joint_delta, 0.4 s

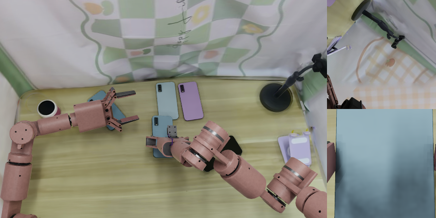R joints -48 107 60 -87 5 99 54, 393 -3 63, 38 20 -90, 4 -98 -21, 71. L joints -104 -105 84 -97 -63 68 -65, 484 81 137, 31 -94 -18, 66 8 75, 81. Camera 144 -2 1015, 35 0 -94, 0 -100 0

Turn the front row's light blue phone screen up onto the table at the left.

R418424719373698486515484 L490491520477559498458501
